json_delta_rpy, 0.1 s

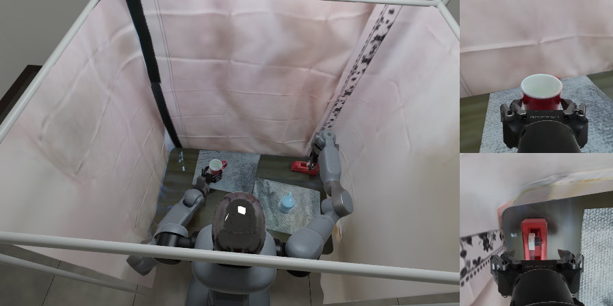R 631 -429 92, 8 -1 -100, -99 14 -8, 91. L 545 140 89, 87 -27 -42, -30 -95 0, 79. Camera -187 18 1431, 53 3 -85, 8 -100 2

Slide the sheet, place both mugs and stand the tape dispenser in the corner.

{"right": {"position": {"x": -0.3, "y": 2.2, "z": -1.0}, "rotation": {"roll": 0.3, "pitch": 0.0, "yaw": 0.1}, "grip": 0.89}, "left": {"position": {"x": 4.9, "y": -8.9, "z": -0.8}, "rotation": {"roll": -0.2, "pitch": 0.1, "yaw": -1.3}, "grip": 0.38}}
